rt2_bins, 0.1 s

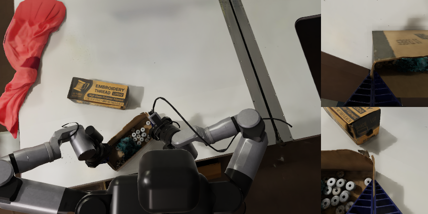R 356 19 74, 59 49 -64, 64 -77 0, 4. L 171 235 83, -14 -11 -98, 64 -77 0, 3. Camera 71 -1 1221, 29 -2 -96, -5 -100 1

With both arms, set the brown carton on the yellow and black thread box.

0 129 127 127 127 128 127 255 128 127 129 128 128 128 255
